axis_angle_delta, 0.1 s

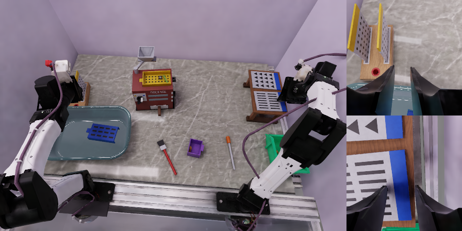R 430 -497 125, 57 2 -82, -7 -99 -8, 39. L 358 386 203, 91 15 -39, 16 -99 0, 20. Camera -104 -37 849, 49 3 -87, 7 -100 1

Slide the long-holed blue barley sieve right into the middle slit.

right position: -0.1 0.5 -0.7; rotation: 0.80 -0.22 0.55 1.8; gripper: 4.0
left position: -3.2 -2.1 -1.2; rotation: -0.41 0.83 0.38 11.2; gripper: 2.0
